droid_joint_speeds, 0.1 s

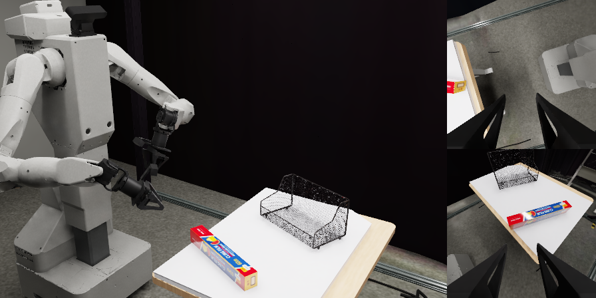R joints -21 -38 18 89 -15 -39 45, 689 -250 195, 53 57 -62, 73 -68 -1, 54. L joints 42 33 -58 -108 -15 42 82, 463 -39 202, -10 -41 -91, -95 30 -3, 54. Torso joints -380. Base. Camera 1588 -1240 871, -51 79 -34, 84 54 0

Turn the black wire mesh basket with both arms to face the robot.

[0.00, 0.00, 0.00, 0.00, 0.00, 0.00, 0.00, 0.41, 0.00, 0.00, 0.00, 0.00, 0.00, 0.00, 0.00, 0.40, 0.000, 0.042, 0.027, 0.00]
